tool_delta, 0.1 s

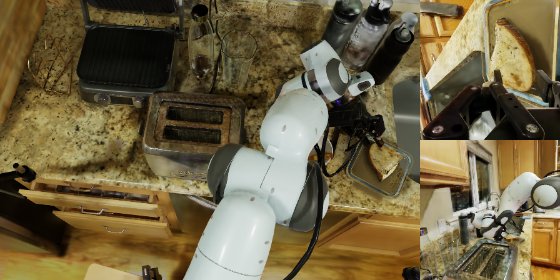R 470 1006 442, 60 59 -55, -47 81 35, 43. Camera 1056, 0 91 41, 100 0 0

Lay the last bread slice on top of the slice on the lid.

R517487470488504506499
